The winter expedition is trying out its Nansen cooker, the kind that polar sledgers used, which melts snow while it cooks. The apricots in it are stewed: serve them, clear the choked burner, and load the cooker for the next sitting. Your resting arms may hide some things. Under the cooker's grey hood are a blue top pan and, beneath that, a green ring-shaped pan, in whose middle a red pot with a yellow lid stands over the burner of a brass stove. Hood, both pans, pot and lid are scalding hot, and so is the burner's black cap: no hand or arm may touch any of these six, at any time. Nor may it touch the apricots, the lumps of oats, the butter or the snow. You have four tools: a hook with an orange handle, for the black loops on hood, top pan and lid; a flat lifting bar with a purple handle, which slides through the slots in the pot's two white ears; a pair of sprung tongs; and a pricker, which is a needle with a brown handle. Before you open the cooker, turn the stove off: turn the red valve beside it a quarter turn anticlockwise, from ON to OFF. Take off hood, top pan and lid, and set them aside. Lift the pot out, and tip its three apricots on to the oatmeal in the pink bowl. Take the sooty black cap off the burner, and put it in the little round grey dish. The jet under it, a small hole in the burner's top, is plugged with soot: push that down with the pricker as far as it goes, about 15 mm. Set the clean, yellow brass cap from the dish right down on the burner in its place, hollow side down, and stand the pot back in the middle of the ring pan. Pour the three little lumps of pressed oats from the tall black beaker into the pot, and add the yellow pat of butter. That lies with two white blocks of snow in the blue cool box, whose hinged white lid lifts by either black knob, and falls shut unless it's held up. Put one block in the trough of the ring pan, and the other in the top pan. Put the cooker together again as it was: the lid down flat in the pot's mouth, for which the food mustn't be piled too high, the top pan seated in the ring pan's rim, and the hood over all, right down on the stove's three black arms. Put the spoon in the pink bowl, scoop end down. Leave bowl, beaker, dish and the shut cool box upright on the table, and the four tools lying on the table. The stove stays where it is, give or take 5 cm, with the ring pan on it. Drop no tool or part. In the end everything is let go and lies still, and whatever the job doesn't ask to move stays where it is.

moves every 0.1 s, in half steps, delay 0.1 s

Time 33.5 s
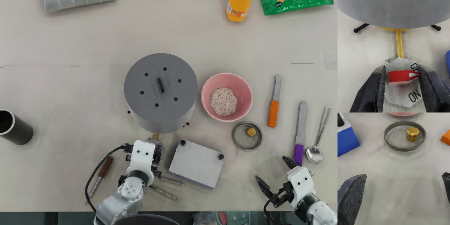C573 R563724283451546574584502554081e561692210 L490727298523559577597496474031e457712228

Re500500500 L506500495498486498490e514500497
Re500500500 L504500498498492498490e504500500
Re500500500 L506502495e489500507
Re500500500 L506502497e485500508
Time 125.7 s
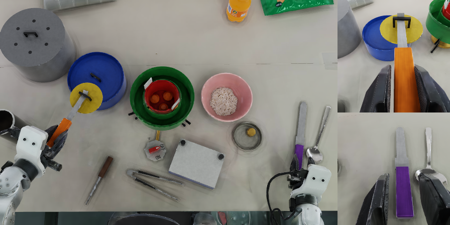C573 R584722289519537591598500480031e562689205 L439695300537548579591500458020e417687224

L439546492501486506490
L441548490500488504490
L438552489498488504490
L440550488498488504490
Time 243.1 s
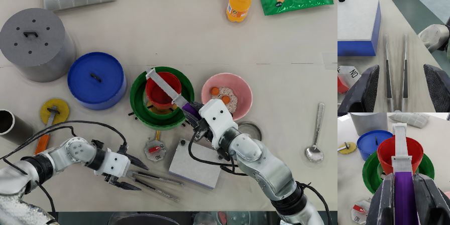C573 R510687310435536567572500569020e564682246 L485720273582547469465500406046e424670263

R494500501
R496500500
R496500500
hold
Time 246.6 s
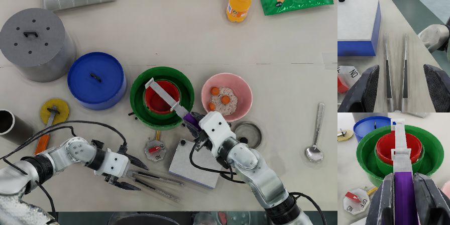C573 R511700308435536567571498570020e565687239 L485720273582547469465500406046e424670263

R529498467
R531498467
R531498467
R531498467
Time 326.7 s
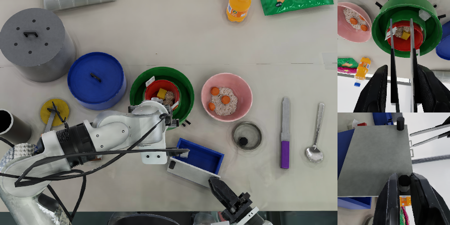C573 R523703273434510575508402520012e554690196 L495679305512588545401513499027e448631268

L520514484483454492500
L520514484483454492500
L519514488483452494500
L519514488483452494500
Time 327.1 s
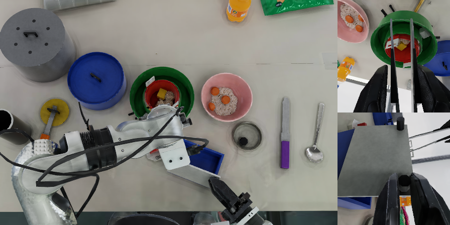C573 R523703273434510575508402520012e554690196 L499682302503592539405515472027e455631269

L517516488483452494500
L513520489483452494500
L511524491483450496500
L509524491484450498500
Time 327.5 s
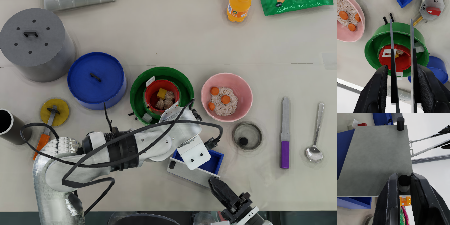C573 R523703273434510575508402520012e554690196 L503685300495595532416513447027e463631270

L509524491486450500500
L507524491486450500500
L505526491488450501500
L503526492488450503500
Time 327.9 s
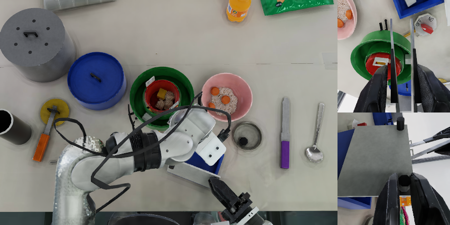C573 R523703273434510575508402520012e554690196 L505689298487596523434509426027e471634270

L501528490490450505500
L499528490492448505500
L497526490495454507500
L495524492497460506500
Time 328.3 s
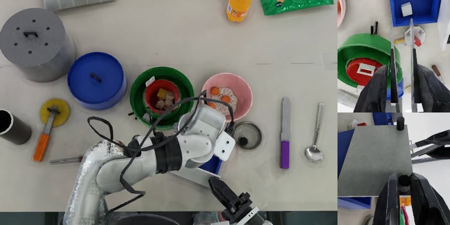C573 R523703273434510575508402520012e554690196 L507694295479597514456503410027e479638270

L495520494499468506500
L494514497498474504500e523508489
L494512497498478504500e521506490
L494514497498478504500
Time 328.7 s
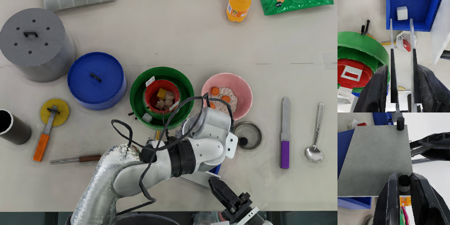C573 R523703273434510575508402520012e554690196 L508697293474596509471500404027e484641268

L496514498501478506500
L494512501501480506500
L492506503500486504500
L490504505500490502500
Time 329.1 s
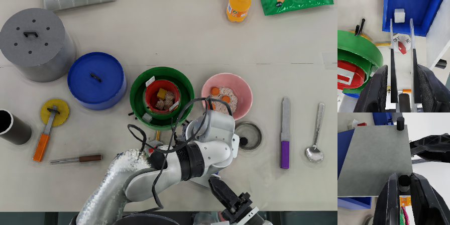C573 R523703273434510575508402520012e554690196 L508699291470595506480500402027e487643267

L490502505
L492502505
L492504505
L492504505
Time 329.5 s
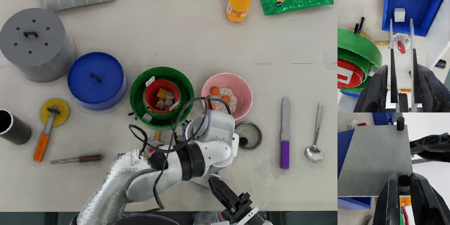C573 R523703273434510575508402520012e554690196 L508699291470595506482500402027e488643267

L494502505
L496500504
hold
hold
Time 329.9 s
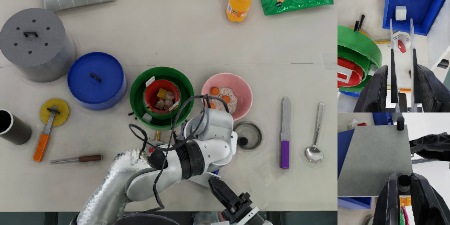C573 R523703273434510575508402520012e554690196 L507699292469595505483500401027e488644267

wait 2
L500520500500502504500
L500538498503502508500
L502544500505502510500
L500538504505502508500
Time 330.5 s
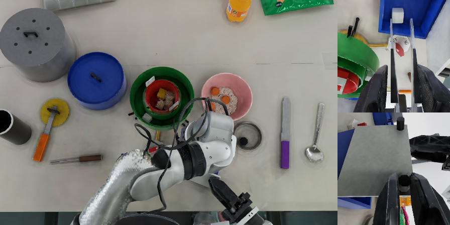C573 R523703273434510575508402520012e554690196 L507704291467594504482498402027e489647267

L503530506504502504500
L502528504
L503516506
L501506506
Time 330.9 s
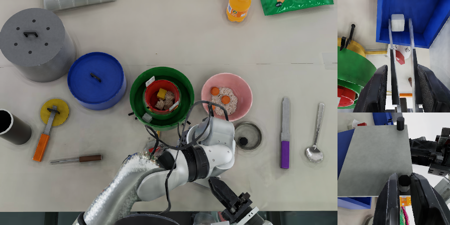C573 R523703273434510574508402520012e554690196 L508710291465594505482498402028e491651267

L500500504504500502494
L500500502504502502494
hold
hold
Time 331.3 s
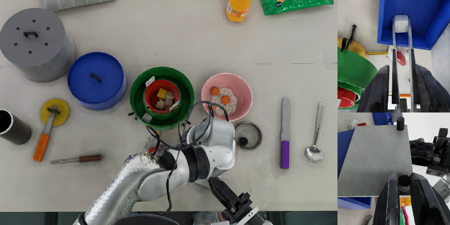C573 R523703273434510574508402520012e554690196 L508710291465593506482500402024e491652267

hold
hold
hold
hold
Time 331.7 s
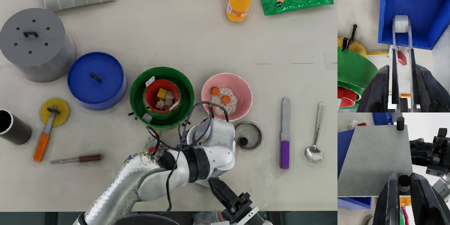C573 R523703273434510574508402520012e554690196 L508710291465593507482500402024e491651267

L500484500
L500468500
L500458500
L500458498
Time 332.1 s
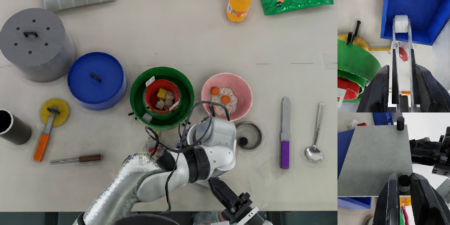C573 R523703273434510574508402520012e554690196 L508707292465593508481501402024e491650267

L498460498
L498460498
L498476500e503482488
L498490500e505490491
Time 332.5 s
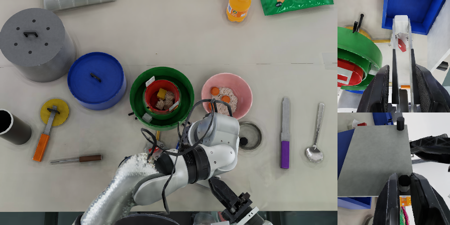C573 R523703273434510574508402520012e554690196 L508699292464593509481502402024e490645265

hold
hold
hold
hold
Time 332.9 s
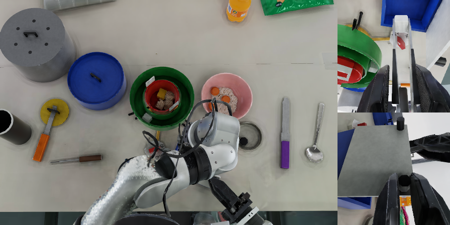C573 R523703273434510574508402520012e554690196 L507699291464593507481500402024e490643264

L494488505495502488500
L487476509492508479500
L473466509485516471500
L466464506481522470500
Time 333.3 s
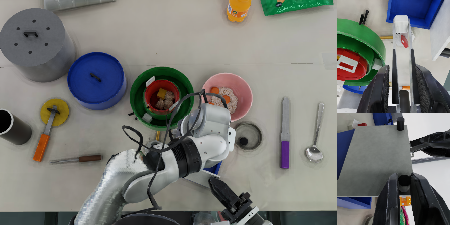C573 R523703273434510574508402520012e554690196 L505695294473596506481500402024e484639266

L457462511483526476500
L451464513488528481500
L446466518493528487500
L440472525495526494500
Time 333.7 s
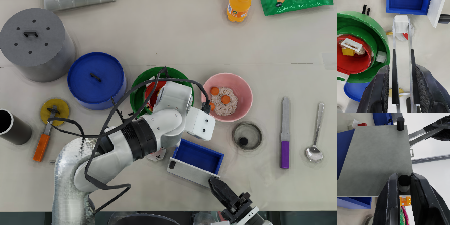C573 R523703273434510574508402520012e554690196 L496687298489599499470496405024e468633270

L439476531500526500500
L437478535504526502500
L460486522504518500500
L461490526506518501500e481496494
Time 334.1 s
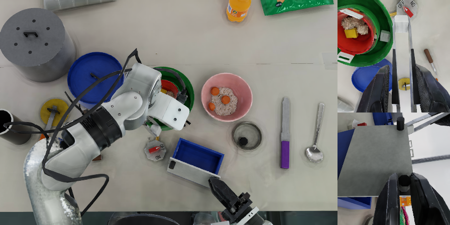C573 R523703273434510574508402520012e554690196 L485683304492600501459497409024e458632270

L453492533508520503500e481498496
L444488542508520503500
L443492546512522503500
L441496553515522506500
